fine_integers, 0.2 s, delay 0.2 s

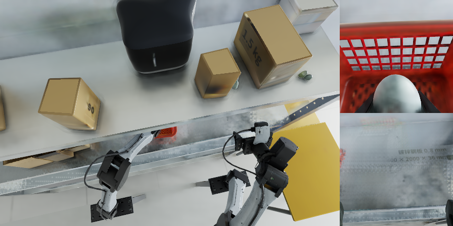R 188 -356 222, 82 -1 -57, -3 -100 -3, 98. L 481 -16 42, 85 -9 -52, -12 -99 -2, 36. Camera 50 1 983, 35 -7 -93, -20 -98 0
18767,-35613,22157,-27714,646,-14581,9809,48116,-1572,4237,27009,-1773,15097,3599

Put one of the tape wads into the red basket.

18770,-35603,22153,-27709,642,-14577,9820,48071,-1645,4384,26940,-1743,15148,5538
